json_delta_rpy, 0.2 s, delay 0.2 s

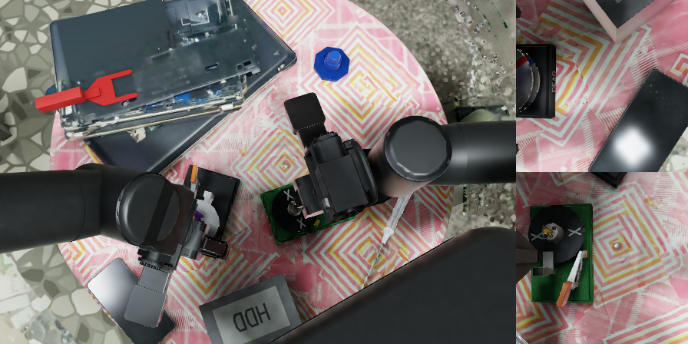R 224 -100 104, 0 0 -100, -14 -99 0, 0. L 266 118 65, 0 0 -100, 68 73 0, 107. Camera 153 42 910, 19 -9 -98, -44 -90 0

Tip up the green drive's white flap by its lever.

{"right": {"position": {"x": -0.3, "y": 0.3, "z": -10.1}}, "left": {"position": {"x": 0.2, "y": 0.0, "z": 0.4}}}
